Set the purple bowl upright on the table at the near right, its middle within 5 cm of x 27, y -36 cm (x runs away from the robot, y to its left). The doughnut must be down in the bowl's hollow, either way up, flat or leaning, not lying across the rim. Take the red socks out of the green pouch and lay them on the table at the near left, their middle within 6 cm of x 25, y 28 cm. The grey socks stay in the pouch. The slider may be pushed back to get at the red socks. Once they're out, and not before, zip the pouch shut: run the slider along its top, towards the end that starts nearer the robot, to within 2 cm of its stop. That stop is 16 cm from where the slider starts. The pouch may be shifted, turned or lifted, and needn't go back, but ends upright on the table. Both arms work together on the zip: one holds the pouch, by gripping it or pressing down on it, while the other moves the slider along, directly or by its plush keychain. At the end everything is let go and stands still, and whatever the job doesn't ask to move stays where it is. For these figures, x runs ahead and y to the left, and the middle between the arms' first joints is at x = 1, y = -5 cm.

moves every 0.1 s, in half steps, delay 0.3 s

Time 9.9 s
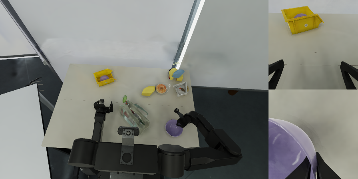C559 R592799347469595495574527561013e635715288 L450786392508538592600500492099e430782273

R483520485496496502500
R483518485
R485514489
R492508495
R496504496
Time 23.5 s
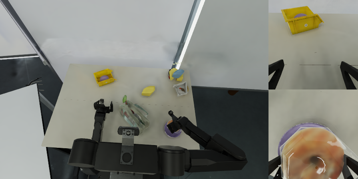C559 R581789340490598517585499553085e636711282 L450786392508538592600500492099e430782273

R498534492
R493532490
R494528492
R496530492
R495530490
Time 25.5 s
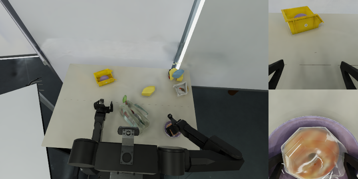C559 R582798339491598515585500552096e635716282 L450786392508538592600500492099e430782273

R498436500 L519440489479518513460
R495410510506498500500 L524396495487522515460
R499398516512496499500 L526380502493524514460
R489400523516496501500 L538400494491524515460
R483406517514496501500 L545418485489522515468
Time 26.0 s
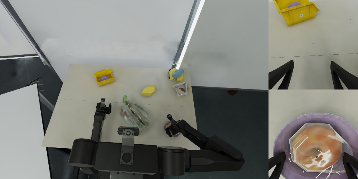C559 R580793336489599510586504551096e636714282 L452782388513555583598504482049e428781277

R459426519520494507495 L557434476487524513488
R445442523527492510495 L559440476487524513500
R459462515518492507490 L539456486495514508500
R451466515519492509490 L543456487496514506500
R437462520525492513490 L554464471485520511500e354394639
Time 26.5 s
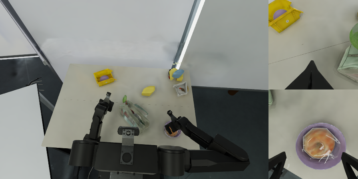C559 R573777338484597520585503553091e637709281 L464767383520572567592511461000e421777295

R443466514519492511492 L553458485494518504500e329370653
R442466510519492511490e490538505 L521468479494522530500e318292698
R437464518525494513490e486546507 L540480465484524525500
R444474503517494513494 L550478473491524517500
R442474500515490511490 L543480475495522516500
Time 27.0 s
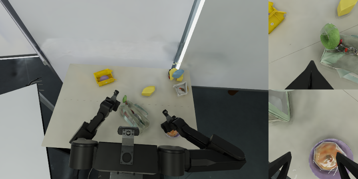C559 R563772342477592533583501556072e636714282 L473760379522580556587510452000e407760319

R440472504519492511490 L546502459479518513500e532390592
R444474503515492511495 L537490478491518515500e529404576
R446474501515492511491 L540478492498516508500
R454472507519496509495 L550506469487518509500
R444472503517494513495e477550509 L554510467485518509500e557460547
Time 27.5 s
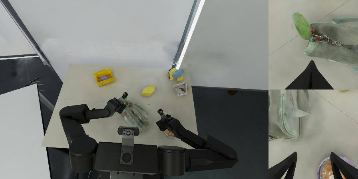C559 R549768344465584543580503560056e632724285 L485757372519589541577512437000e402729348

R462478498510494507500e484534501 L532492496498508504500
R476482499508496505495 L520496505500504504500
R478478505512496505490 L522508495492506506500e530468524
R474478504512496505492 L527508488490508507500e536460528
R474482500508496505500 L520492505502506506500
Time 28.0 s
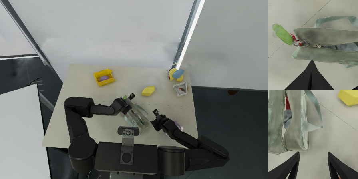C559 R541765345461578549579502561046e628733287 L493758366519593531569510429000e411719357

R478484497506496506500 L518496501498504502500
R482484499508498504500 L518506495494504504500e525470516
R482482501510498503500e488522499 L518504497496504504500e527460520
R478484497506496504500 L516494505502504506500
R486484499506498504500 L512496503498502502500
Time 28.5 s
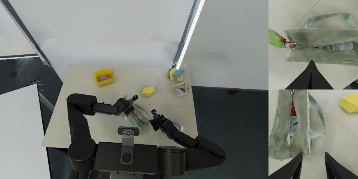C559 R537763347458573553578500562038e626737288 L498760362518596522565505424000e416714360

R494482502508498502500 L508502502e513478509
R498486500506498500500 L504500506e508478507
R498486500 L501494510
R498486500 L504496506
R498486500 L506496506
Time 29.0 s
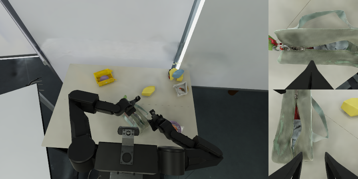C559 R534763347456572553578501563038e624740289 L500760362516597520563506422000e419709363

R500488500 L504498502
R500492502 L502498504
R502494502 L500498504
R502496502
hold
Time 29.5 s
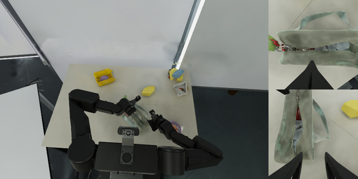C559 R533762346455571554577501563038e624740289 L500760362516596521563507423000e420708363

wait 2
R487522517 L508526500500500504500
R472544532 L516552501498498508500
R468554534 L520560499499498510500
R478548531 L514562497496498508500e541504510
R488540529 L508564496496500506500e533502508
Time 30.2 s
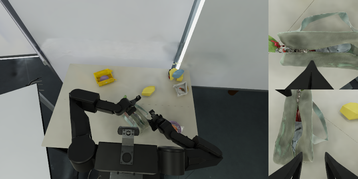C559 R531764348455570555577499564038e623741289 L502763364514596523563509423000e422708364

R488542527498500500494 L500552502500500506500
R486542527498500500494 L503536510
R495532520498502498482e484518505 L500526502
R495516512498502498482e488514503 L497522490e504508500
R498508506498502500484 L499516488e504506500
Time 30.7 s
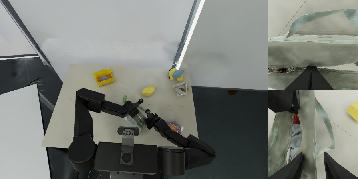C559 R527773353454570554577500564032e617748292 L505774365510597523564511424000e429710365

R498508506498502500489 L497512488
R500510504498502500492 L500506492
R500510504 L500506494
R500510504 L502504494
R502508504 L500504494
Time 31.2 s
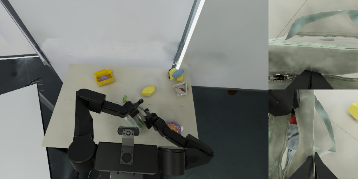C559 R526774354454570554576500565003e616749292 L504776365510597522564511424000e430710365

R502508502 L491512509504502508520
R502508502 L480518525511500515520
R502508502 L472518540515498519534
R502506502 L471510550517498519522
R504504500 L467512550517496519532
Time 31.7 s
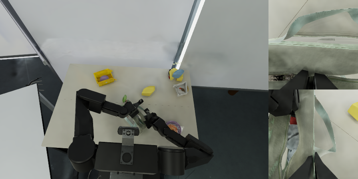C559 R526774354454570555576500565003e616750293 L503779365506597524563515423017e431709366

R504502500 L467514544515496517522e520470507
R504502500 L470516536511496515512e518474507
R504502500 L479516523505496510500
R504502500 L485518517502496506500
L489516513
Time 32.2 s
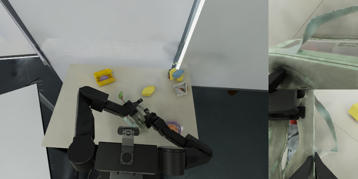C559 R525774355453570555576500565003e616750293 L499781374495593537559532426058e435706367

L494518506500498502492
L498520500498498500492
L500522498498498500495
L502516498
L500510500
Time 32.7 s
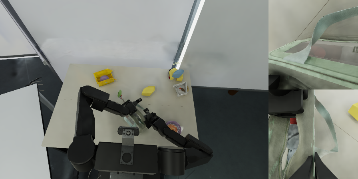C559 R525774355453570555576500565003e616750293 L497784376492592538560534428050e437706367

L500506500
L498504500
L498504500
L498504500
hold
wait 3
